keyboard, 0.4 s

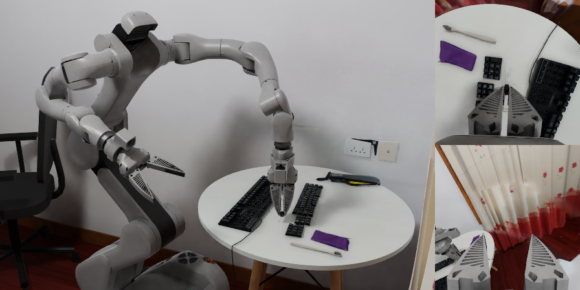R -148 597 1286, 77 35 -54, -63 28 -72, 119. L 228 797 1504, 4 100 -1, -98 4 21, 12. Base. Camera 842, 0 34 94, 100 0 0

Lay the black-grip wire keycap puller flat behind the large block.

R> x1 L> d107 r14 w52 k1 e4 l4 x4
